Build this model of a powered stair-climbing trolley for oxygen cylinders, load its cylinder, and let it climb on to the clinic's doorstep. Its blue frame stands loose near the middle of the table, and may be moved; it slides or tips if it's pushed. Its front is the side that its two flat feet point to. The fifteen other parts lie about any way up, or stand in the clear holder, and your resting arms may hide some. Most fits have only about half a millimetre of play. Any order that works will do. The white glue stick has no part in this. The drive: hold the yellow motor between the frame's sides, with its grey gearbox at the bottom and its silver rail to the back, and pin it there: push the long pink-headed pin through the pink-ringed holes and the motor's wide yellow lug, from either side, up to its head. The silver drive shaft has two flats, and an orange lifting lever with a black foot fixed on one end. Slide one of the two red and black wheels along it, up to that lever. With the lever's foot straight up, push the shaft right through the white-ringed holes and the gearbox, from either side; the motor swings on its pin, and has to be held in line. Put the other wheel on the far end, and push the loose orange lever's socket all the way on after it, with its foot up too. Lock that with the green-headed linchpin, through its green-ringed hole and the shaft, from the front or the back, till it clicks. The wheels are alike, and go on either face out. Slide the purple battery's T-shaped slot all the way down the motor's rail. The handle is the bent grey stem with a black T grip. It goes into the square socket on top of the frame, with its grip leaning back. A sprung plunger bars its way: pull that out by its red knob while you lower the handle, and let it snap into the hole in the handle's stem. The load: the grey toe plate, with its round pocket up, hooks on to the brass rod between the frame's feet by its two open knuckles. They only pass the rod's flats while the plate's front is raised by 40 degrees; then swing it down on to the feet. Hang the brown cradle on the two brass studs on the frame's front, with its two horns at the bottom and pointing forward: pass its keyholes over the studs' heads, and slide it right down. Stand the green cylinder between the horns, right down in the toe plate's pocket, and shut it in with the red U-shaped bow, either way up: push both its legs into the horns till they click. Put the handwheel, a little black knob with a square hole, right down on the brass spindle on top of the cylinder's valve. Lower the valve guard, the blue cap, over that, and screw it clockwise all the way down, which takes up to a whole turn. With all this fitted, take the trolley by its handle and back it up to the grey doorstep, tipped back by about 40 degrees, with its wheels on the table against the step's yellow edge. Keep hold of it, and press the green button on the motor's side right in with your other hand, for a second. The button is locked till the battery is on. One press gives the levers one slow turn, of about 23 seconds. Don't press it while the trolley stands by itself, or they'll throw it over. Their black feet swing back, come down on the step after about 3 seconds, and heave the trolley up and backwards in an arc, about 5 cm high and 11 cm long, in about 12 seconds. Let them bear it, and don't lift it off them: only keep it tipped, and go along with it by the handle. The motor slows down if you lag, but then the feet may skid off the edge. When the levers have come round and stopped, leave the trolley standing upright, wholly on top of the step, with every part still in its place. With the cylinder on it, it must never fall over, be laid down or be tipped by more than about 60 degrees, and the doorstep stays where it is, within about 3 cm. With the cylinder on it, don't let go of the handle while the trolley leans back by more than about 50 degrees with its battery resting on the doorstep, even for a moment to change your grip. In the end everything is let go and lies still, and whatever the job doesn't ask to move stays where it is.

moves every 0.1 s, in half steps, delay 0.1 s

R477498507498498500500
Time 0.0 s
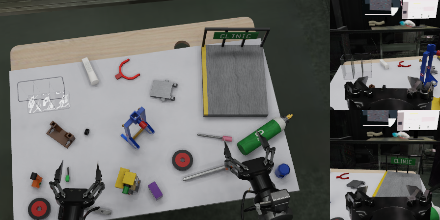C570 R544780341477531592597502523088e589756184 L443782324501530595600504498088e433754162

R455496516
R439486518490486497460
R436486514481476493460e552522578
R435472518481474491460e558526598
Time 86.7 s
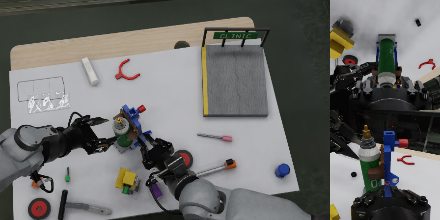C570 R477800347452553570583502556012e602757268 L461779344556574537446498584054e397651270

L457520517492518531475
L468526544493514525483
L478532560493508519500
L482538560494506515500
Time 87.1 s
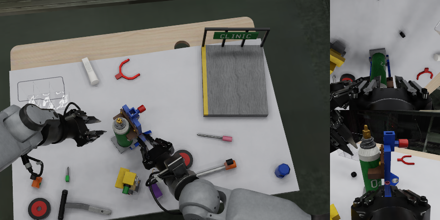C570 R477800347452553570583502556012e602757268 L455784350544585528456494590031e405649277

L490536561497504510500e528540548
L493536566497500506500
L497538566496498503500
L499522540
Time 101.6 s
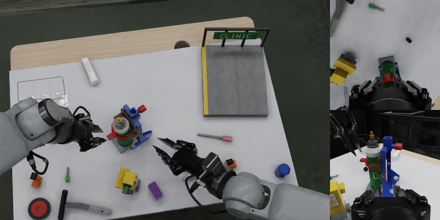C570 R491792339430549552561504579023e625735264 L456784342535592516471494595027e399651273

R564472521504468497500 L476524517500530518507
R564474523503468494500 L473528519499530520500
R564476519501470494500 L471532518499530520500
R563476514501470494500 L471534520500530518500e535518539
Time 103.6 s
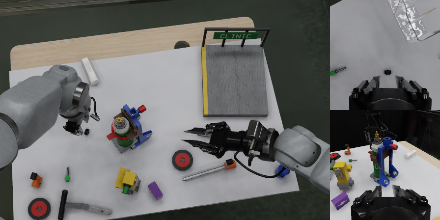C570 R507787340419552526532502595023e634718264 L440802353501600502536498593034e420661293

R501496504
R501496506
R499496504
R501496504
R501496504
R499496504
R499496504
R501496504
R501496504
R499496504
R499496504
R501496504
R501496504
R499496504
R499496504
R501496504
R501496504
R499496504
R499496504
R501496504
R501496504
R499496504
R499496504 L500516502
R501496504 L500532502500500498500
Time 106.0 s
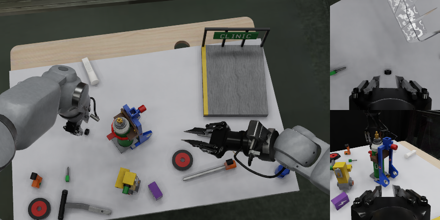C570 R507787340419552526532502595023e634718264 L440804353501600502536498593034e419662293

R501496504 L500524502
R499496504 L499520504
R499496504 L499520508e490524503
R501496504 L501522504e488528502
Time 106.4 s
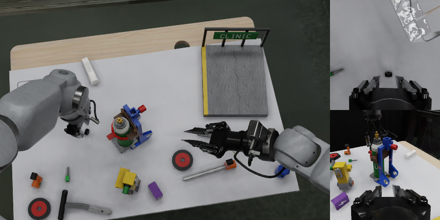C570 R507787340419552526532502595023e634718264 L440809353502600502536498593034e419666295

R501496504 L503514504
R499496504 L501510506
R499496504 L499510506
R501496504 L499512504
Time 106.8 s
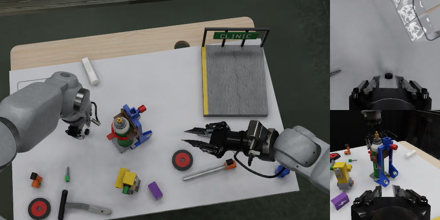C570 R507787340419552526532502595023e634718264 L440812353502600502536498593034e417669295

R501496504 L501514504
R499496504 L501512504
R499496504 L501506504500500498466e492512499
R501496504 L501500506500500498466e490508497
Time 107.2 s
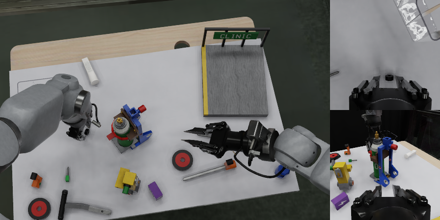C570 R507787340419552526532502595023e634718264 L440814353502600502536498593023e417671296

R501496504 L501498506500498500478
R499496504 L501498504500498500483
R499496504 L501498504500500500483
R501496504 L502498502500500500483
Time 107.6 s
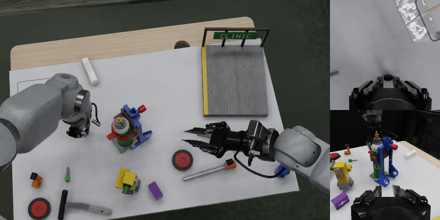C570 R507787340419552526532502595023e634718264 L440814354502600501535498594018e416672295

R501496504 L501498504
R499496504
R499496504
R501496504
R501496504
R499496504
R499496504
R501496504
R501496504
R499496504
R499496504
R501496504
R501496504
R499496504
R499496504
R501496504
R501496504
R499496504
R499496504
R501496504
R501496504
R499496504
R499496504
R501496504
R501496506
R499496504 L504482499501496494490
R501496504 L508466499502492488490
R501496506 L510458501503486478490
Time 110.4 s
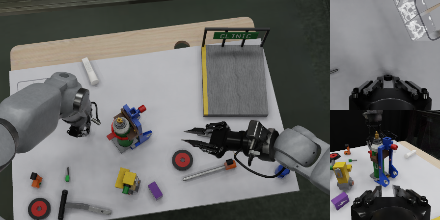C570 R507787340419552526532502595023e634718264 L441811354506600502533496594018e414671293

R499496504 L516462500502482470490
R501496504 L516462498504480466490
R501496506 L518458498504480466490
R499496504 L520454499504482466490
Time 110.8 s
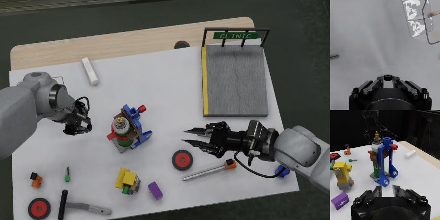C570 R507787340419552526532502595023e634718264 L445803354529596506517488598018e403669286

R501496504 L520452501506482469490
R501496506 L518450498508480469490
R499496504 L521448497508480467490
R501496504 L521448495508482467490
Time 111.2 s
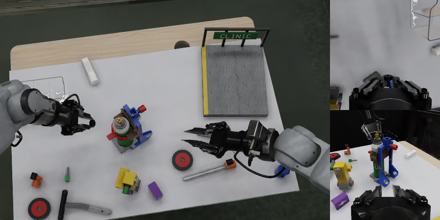C570 R507787340419552526532502595023e634718264 L449793354549586517500481598018e392670275

R501496504 L521448497508482469490
R499496504 L521446495510480469490
R499496504 L521446495510480467490e452522435
R501496504 L523448493510480467490e456526436
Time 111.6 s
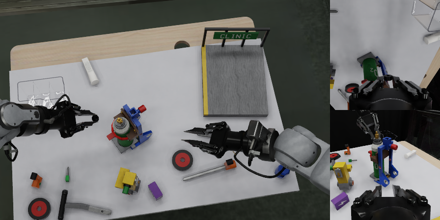C570 R507787340419552526532502595023e634718264 L452782354563571530481476595018e382672264

R501496506 L523452493510480469490
R499496504 L524456489510480471490
R501496504 L524458489512480471490
R501496506 L524462487512478469490
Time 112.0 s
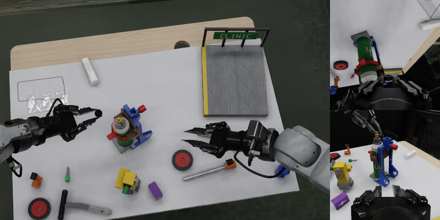C570 R507787340419552526532502595023e634718264 L456772354571553547462473588018e376677252

R499496504 L524466487510478469490
R501496504 L524470485508478471490
R501496506 L524472485510478473490
R499496504 L524478483510478473490e488540470
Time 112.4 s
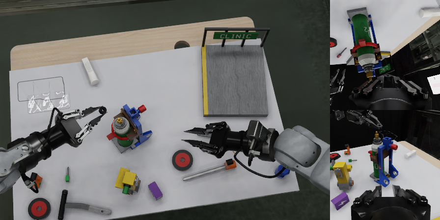C570 R507787340419552526532502595023e634718264 L459764353570533563442476578018e372683245

R501496504 L524482483508478471490e491544477
R501496506 L524488483508476471490
R499496504 L524494483508476473490
R501496504 L527502479505478474490
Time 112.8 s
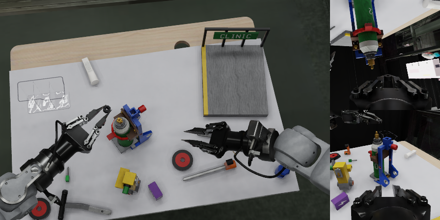C570 R507787340419552526532502595023e634718264 L462760351562514577424484563018e371691243

R501496506 L527506481505480478490e503554508
R499496504 L522508485504486484490e502552498
R501496504 L516506488502488486490
R501496506 L515508492502488486490
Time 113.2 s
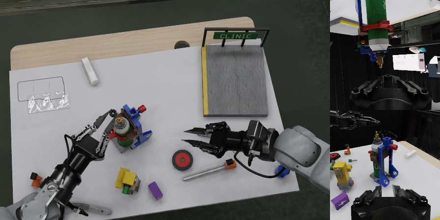C570 R507787340419552526532502595023e634718264 L465761349552504585415492553018e372699245

R499496504 L518510488502488484490
R501496504 L516510488502488486490e507556495
R501496506 L511508491501494494490e502542484
R499496504 L503502494
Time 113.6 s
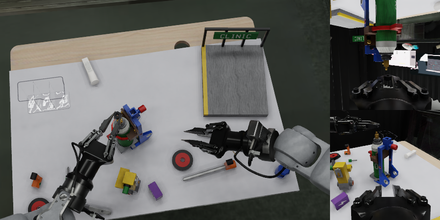C570 R507787340419552526532502595023e634718264 L468763348546498589411499546018e373706247

R501496504
R501496506
R499496504
R501496504
R501496506
R499496504
R501496504
R501496506
R499496504
R501496504
R501496506
R499496504
R501496504
R501496506
R499496504
R501496504
R501496506
R499496504
R501496504
R501496506
R499496504
R501496504
R501496506
R499496504 L502506500
R501496504 L502510500502500498490
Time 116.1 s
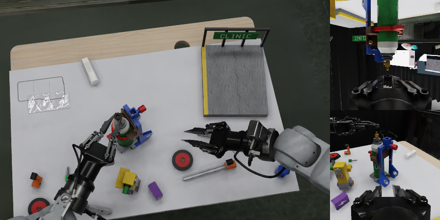C570 R507787340419552526532502595023e634718264 L468763348546498589411498546018e373708246

R501496506 L502512502
R499496504 L500516502e500530482
R501496504 L500512502e499532474
R501496506 L494512501
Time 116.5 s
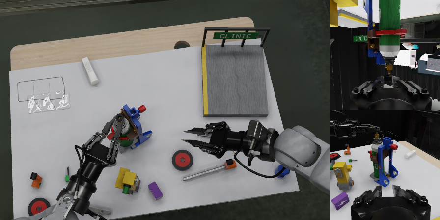C570 R507787340419552526532502595023e634718264 L468765347546497589411499546018e374711245

R499496504 L496510503
R501496504 L498510502
R501496506 L500510502e502524482
R499496504 L500512502e501528478
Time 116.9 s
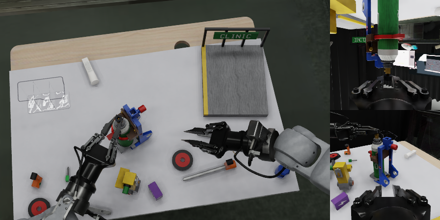C570 R507787340419552526532502595023e634718264 L468767348546497589411498546018e374714243

R501496504 L496508501
R501496506 L498504500
R499496504
R501496504
